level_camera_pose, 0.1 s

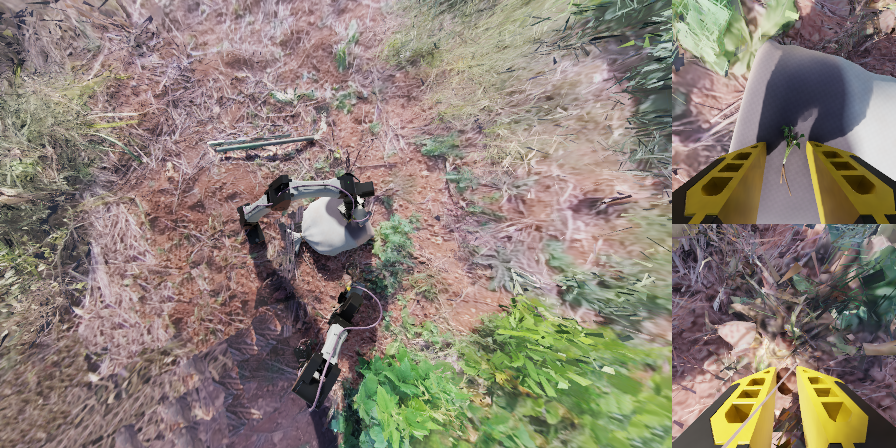R 71 1212 -52, 24 83 50, 90 0 -43, 19. L 74 1124 284, 17 94 -31, -77 -7 -64, 40. Camera 1229, 0 98 21, 100 0 0
R518803237524583550590500457019 L519781321517594469423493436040

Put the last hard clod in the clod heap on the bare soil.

R518803237524583550590500457000 L519781321517594470423493436036
